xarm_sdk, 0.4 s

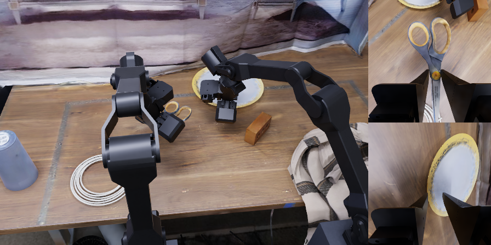R 501 -32 51, 51 -13 -85, 82 -22 53, 28. L 343 194 117, 32 -34 -89, -75 -66 -1, 18. Camera -317 214 768, 71 -9 -70, -12 -99 0
right.set_servo_cartesian([500.7, -32.1, 51.1, 148.3, -0.4, 75.0])
right.set_gripper_position(273)
left.set_servo_cartesian([342.5, 193.9, 117.4, -179.0, -27.7, -49.4])
left.set_gripper_position(181)

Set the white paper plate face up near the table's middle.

right.set_servo_cartesian([503.7, -35.2, 26.8, 148.4, -0.3, 75.0])
right.set_gripper_position(281)
left.set_servo_cartesian([342.6, 194.0, 117.4, -179.0, -27.7, -49.3])
left.set_gripper_position(0)
